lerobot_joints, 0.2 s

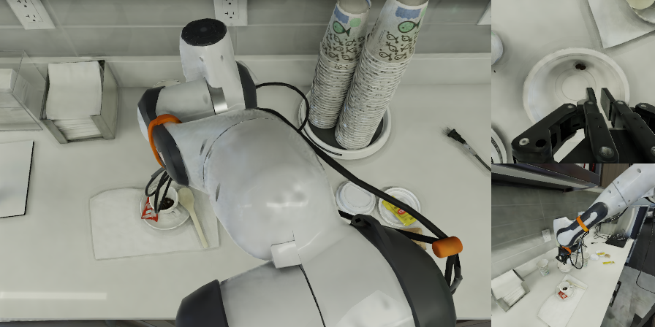R joints 26 40 -2 -89 1 130 27, 645 290 93, 0 0 -100, 4 100 0, 15. Camera 204 157 893, 44 7 -89, 14 -99 -1
{"j1.pos": 26.0, "j2.pos": 40.0, "j3.pos": -2.2, "j4.pos": -89.2, "j5.pos": 0.8, "j6.pos": 130.3, "j7.pos": 26.7, "grip.pos": 17}

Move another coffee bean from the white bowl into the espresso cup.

{"j1.pos": 24.9, "j2.pos": 44.0, "j3.pos": -3.7, "j4.pos": -82.8, "j5.pos": 2.1, "j6.pos": 127.8, "j7.pos": 30.9, "grip.pos": 17}
